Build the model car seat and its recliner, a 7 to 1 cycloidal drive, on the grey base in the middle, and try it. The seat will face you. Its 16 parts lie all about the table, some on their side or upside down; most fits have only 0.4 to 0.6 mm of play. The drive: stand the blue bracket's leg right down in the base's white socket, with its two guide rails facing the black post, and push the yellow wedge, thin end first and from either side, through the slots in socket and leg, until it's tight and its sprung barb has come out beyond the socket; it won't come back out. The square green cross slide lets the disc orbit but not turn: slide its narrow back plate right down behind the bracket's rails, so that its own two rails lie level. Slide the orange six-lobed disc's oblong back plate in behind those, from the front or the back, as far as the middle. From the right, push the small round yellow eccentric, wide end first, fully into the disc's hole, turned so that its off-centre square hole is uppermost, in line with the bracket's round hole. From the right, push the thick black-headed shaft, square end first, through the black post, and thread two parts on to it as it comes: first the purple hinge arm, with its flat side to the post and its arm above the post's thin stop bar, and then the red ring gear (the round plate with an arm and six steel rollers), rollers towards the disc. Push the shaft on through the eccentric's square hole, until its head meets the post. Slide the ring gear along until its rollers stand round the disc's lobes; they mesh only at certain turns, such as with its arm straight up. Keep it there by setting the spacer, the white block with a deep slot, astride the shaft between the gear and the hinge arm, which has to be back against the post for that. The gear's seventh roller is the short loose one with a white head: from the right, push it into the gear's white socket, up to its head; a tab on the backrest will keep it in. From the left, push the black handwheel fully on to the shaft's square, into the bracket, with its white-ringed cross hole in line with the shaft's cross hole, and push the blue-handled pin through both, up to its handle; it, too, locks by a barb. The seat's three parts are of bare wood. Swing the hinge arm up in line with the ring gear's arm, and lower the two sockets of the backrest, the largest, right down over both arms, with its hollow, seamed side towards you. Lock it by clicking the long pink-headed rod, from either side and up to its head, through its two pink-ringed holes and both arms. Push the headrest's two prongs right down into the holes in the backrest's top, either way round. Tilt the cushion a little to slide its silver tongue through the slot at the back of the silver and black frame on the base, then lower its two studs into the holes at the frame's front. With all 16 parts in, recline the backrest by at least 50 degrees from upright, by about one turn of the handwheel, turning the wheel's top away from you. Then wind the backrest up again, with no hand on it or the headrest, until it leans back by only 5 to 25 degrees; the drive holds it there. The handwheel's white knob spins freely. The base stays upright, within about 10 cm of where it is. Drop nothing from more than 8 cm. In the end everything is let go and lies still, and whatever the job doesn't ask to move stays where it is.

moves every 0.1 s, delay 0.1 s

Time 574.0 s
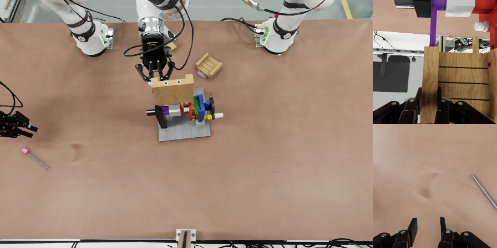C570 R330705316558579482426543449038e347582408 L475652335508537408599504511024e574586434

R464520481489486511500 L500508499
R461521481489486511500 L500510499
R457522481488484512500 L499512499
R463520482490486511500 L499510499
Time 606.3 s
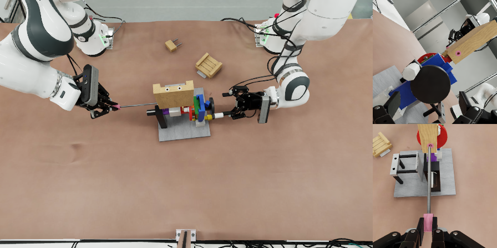C570 R432671330549587509510505401016e370568432 L532691342401501488493417555089e606586405

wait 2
R502500499
R502500499
R502500499
R502500498
R502500498
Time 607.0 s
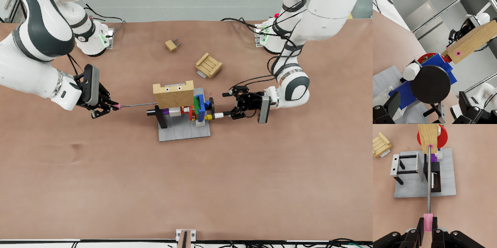C570 R433671331549587510509506401016e370568432 L532691342401501488493417555089e606586405

R502500498
R503500498
R503500498
R504500498
R504500497
R504500497
R505500497
R506500498
R507500498
R508500498
R509500498
R510500498
R512500498
R513500498
R515500499
R515500499
R514500498
R514500498
R514500499
R514500499
R514500499
R514500499
R514500499
R514500499
R514500499
R514500499
R514500500
R514500500
R510500499
R507499499499499500490
R507499499
R504499499
R501499498
R501499498
R500499497
R498499497
R498499496
R497499496
R497499496
R497499496
R497499496
R497499496
R497499496
R497499496
R497499497
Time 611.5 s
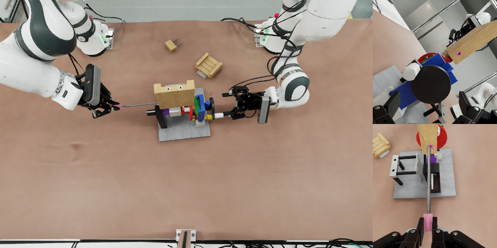C570 R434671331549587509509505401016e370568432 L532691342401501488493417555089e606586405

R498500498
R498501499
R498502500
R498502500
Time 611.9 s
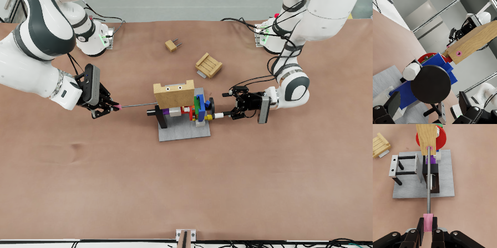C570 R433670330549587508510504401016e370568432 L532691342401501488493417555089e606586405

R498502500
R499502501
R500502501
R500502501
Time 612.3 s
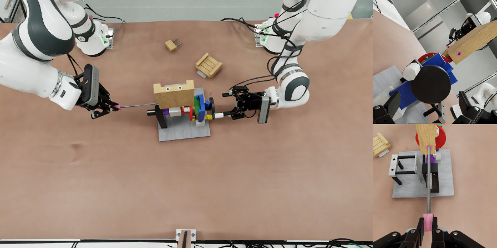C570 R433670330549587508510504401016e370568432 L532691342401501488493417555089e606586405

R500502501
R500502501
hold
hold
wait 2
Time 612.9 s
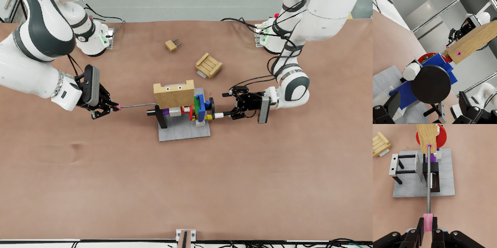C570 R433671330548587509510505401016e370568431 L532691342401501488493417555089e606586405

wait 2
R501500499
R501500499
R502500499
R503500499
R503500499
R504500499
R505500499
R506500499
R506501499
R506501500
R507501500
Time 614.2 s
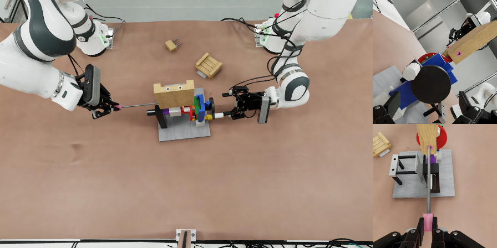C570 R434671330548587509511504401016e370568431 L532691342401501489493417555089e606586405

R508501500
R509501500
R509501500
R509501500
R509501500
R509501500
R509501500
R508502501
R508502501
R508501501
R508501501
R508501501
R508501501
R508501501
R508501501
R508501500
R506501500
R505501500
R503502500
R502502499
R501502499
R501502499
R501502499
R501502499
R501502499
R502502499
R503502499
R503501499
R504501500
R505501500
R506501500
R508501500
R509501500
R510501500
R510501500
R510501500
R510501500
R510500500
R510500500
R510500501
R510500501
R510500501
R510500501
R510500501
R510500501
R510500501
R510500501
R507500500
R504500500
R503500500
R501499500
R498499499
R498499499
R497499499
R497499499500501501490
R497498500499501502490
R497497500499501503490
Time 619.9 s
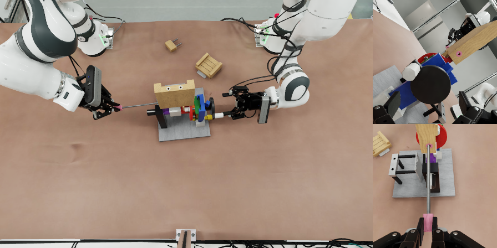C570 R434671330548587509511505401016e371568431 L532691342401501489493417555089e606586405

R498497500498500503490
R498497501498501503490
R498498500
R495497499
